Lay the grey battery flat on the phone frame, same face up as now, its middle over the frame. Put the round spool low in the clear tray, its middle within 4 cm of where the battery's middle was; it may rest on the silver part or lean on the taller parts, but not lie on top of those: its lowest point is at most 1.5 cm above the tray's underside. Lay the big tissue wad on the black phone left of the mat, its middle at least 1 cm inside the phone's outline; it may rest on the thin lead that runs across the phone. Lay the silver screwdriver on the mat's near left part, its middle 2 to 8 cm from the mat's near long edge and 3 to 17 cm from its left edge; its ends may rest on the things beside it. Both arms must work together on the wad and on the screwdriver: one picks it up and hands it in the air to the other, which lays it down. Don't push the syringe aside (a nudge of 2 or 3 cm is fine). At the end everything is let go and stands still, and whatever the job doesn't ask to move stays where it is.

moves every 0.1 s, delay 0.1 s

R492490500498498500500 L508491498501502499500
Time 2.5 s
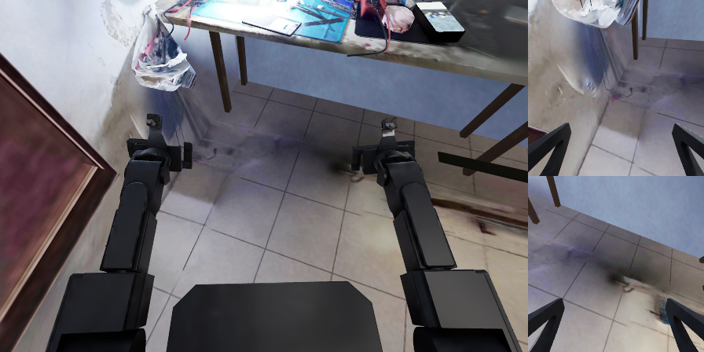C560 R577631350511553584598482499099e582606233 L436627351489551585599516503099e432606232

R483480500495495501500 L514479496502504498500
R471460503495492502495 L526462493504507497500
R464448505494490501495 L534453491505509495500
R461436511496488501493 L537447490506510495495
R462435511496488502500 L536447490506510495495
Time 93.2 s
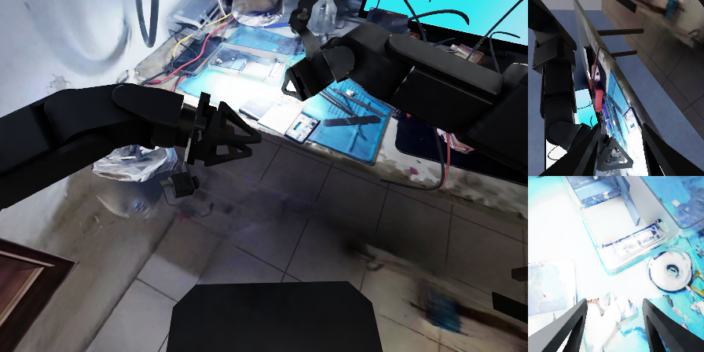C560 R517593358453575547571500571053e606555294 L499580306592540502460592504040e389556266

hold
R502500501
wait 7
R501501500
R502502500501500500496
R503503500
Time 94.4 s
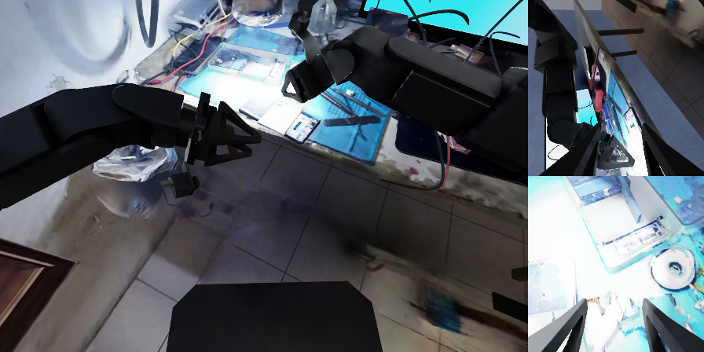C560 R517593358452574548571500571053e606556294 L499580306592540502460592504040e389556266

R502504499
R503504500
R503504500
R504505500
R503505500
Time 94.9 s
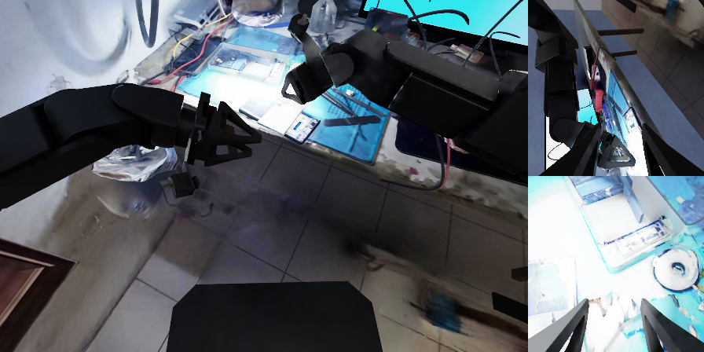C560 R517594358451573547570501571050e606557294 L499580306592540502460592504040e389556266

R504505501
R504504501
R504504501
R504504501
R504504501
R504504501
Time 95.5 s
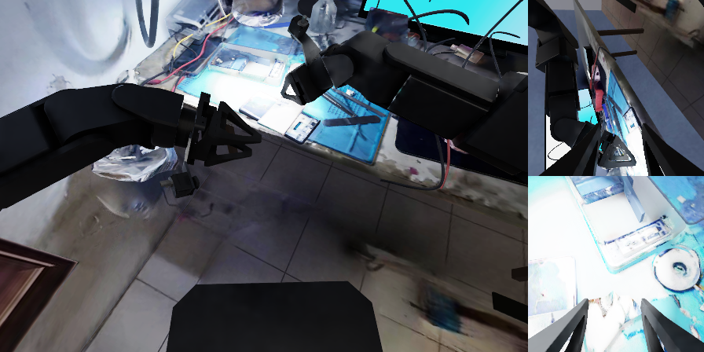C560 R517594358452573548570501571050e606557293 L499580306592540502460592504040e389556266

R503502500
R502502500
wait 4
R500502499
hold
hold
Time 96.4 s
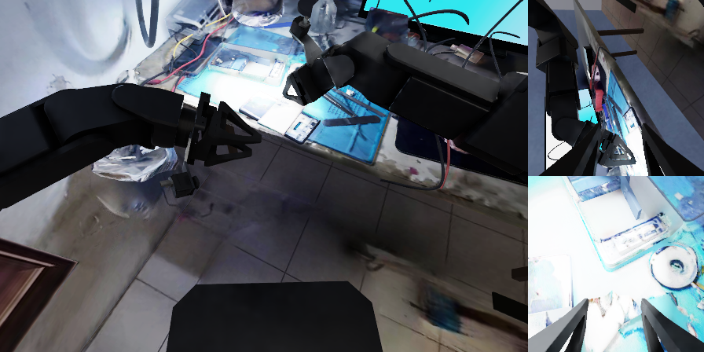C560 R517595358452574548571500571050e606557293 L499580306592540502460592504040e389556266

hold
hold
R500500499500500499495
R500500499500500500495
R499499499500500500495
R500499500500500500495
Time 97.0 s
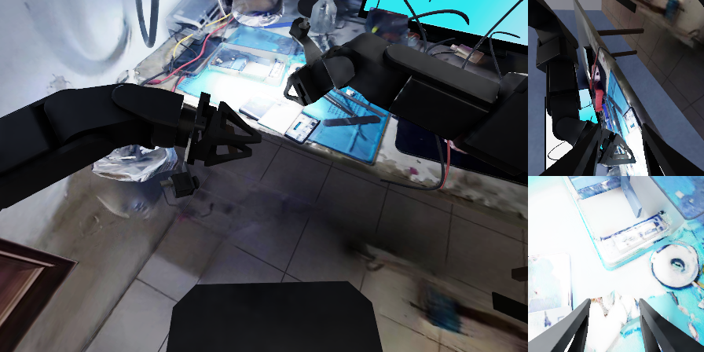C560 R518595358452574548571500571045e606557293 L499580306592540502460592504040e389556266

hold
hold
hold
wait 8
R500498500500500500506
R500496500500500500506
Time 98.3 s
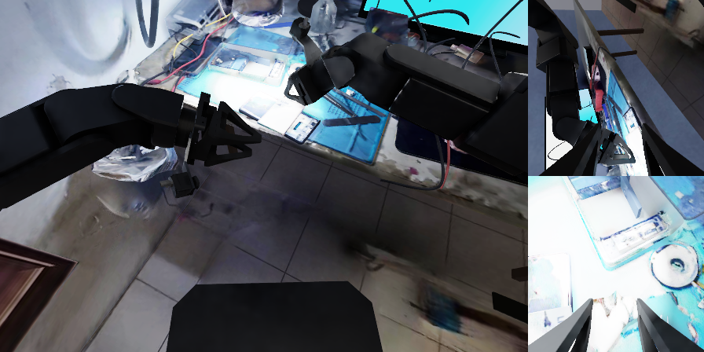C560 R518595358452574548571500571043e606557293 L499580306592540502460592504040e389556266

R500492500500502500509
R499488500500504500506
R498487499500508500500
R496485499500511500500
R492487497500513501500
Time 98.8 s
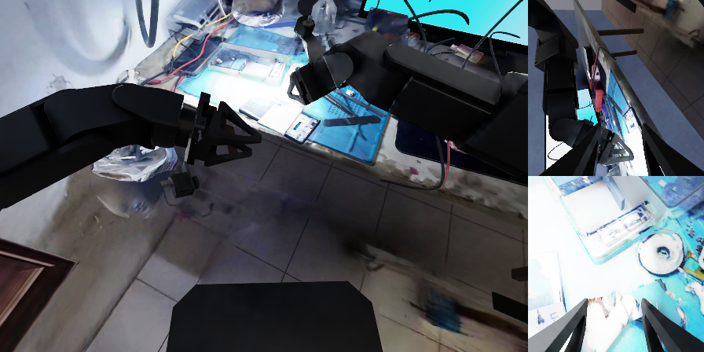C560 R522594358463577552581499559051e605557294 L499580306592540502460592504040e389556266

R487490495499515502500
R484493492498515502500
R485496492499515501500
R487499491498514500500
R487501491497514500500
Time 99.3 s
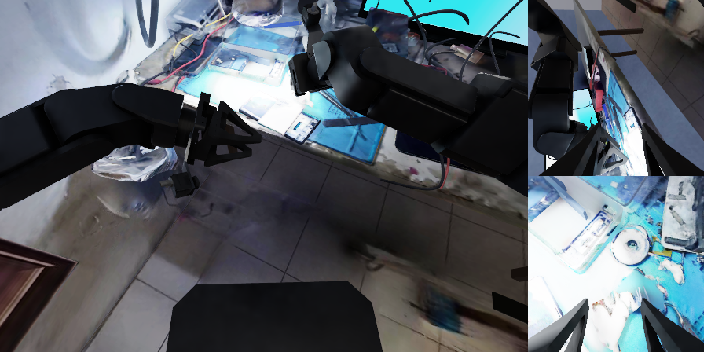C560 R523591357483579559596500527051e598559297 L499580306592540502460592504040e389556266

R487501494499509500500e479504508
R487502497500503500500
R493503499
R496505500
R496504500
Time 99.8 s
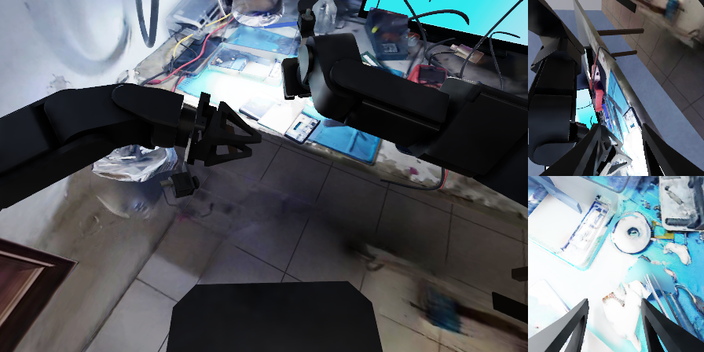C560 R521592356489580560598500518051e592561299 L499580306592540502460592504040e389556266

R495504499
R495504499
R495504499
R495504498
R495504498
R495503498
R497502499
hold
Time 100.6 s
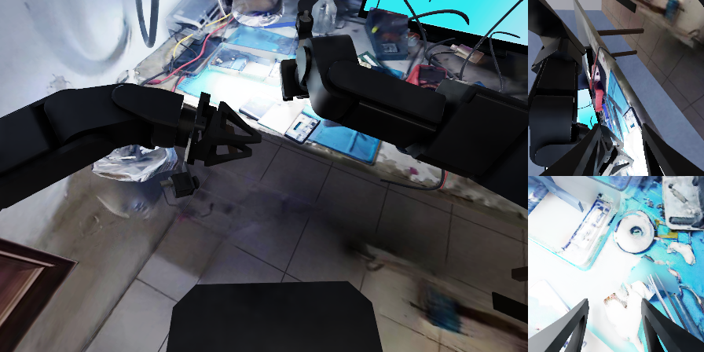C560 R520593356489580559598500518051e591561299 L499580306592540502460592504040e389556266

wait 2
R500499500
R500497500500501500500
R503497500500505500500
R505496501500509500500
R505496502501510500500
R505496503501510499500
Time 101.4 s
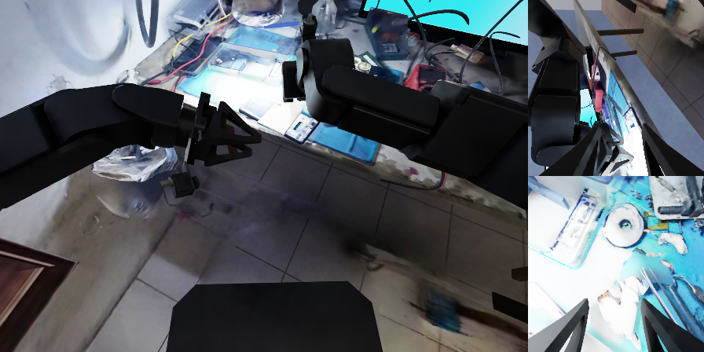C560 R522594355496580559600501506051e589561300 L499580306592540502460592504040e389556266

R503494504501506499500e496487508
R500493506e498488506
R501495505
R502499503
R502501502
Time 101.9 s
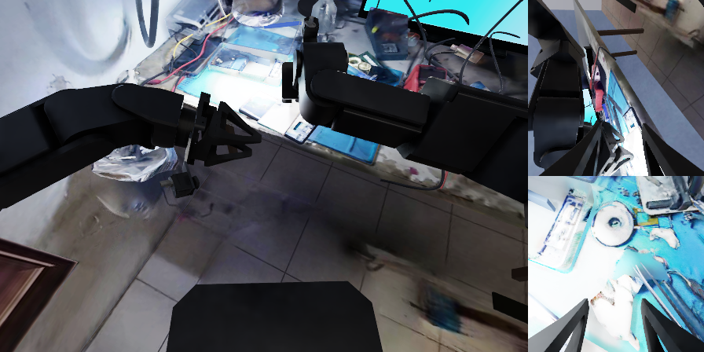C560 R523595355500580560600499501051e587560301 L499580306592540502460592504040e389556266

R502501502
R501503501
R501502500
R501502499
hold
